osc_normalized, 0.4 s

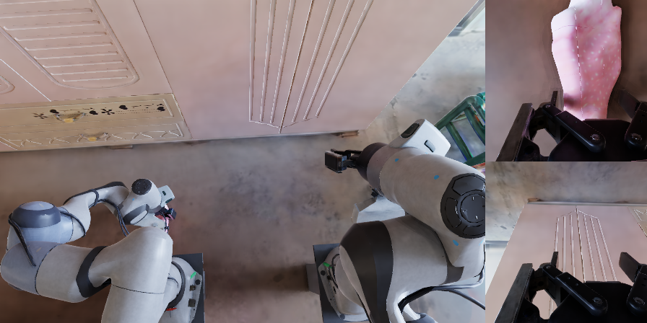R 247 -202 805, 50 1 -86, -1 100 0, 88. L 265 410 12, -17 4 -98, 25 97 -1, 88. Camera 31 47 1445, 31 -1 -95, -7 -100 -1

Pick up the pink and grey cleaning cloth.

[0.000, 0.000, 0.000, 0.000, 0.000, 0.000, -0.99, -0.001, -0.005, -0.002, -0.006, 0.000, 0.004, -0.09]
